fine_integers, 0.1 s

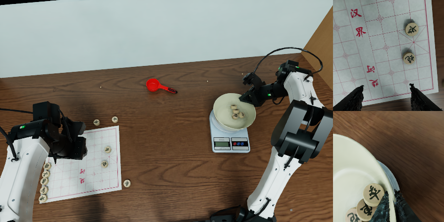R 458 -366 95, 34 55 -76, 64 -73 -25, 7. L 278 277 153, 17 -3 -99, -16 -99 0, 38. Camera 23 -15 813, 50 -3 -87, -10 -99 -2
45840,-36582,9549,-24633,-8061,-7204,746,27753,27665,15312,31025,-2469,2642,3772

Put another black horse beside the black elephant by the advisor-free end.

45557,-36338,9019,-24248,-7780,-7174,0,27777,27673,15341,31026,-2470,2650,3698
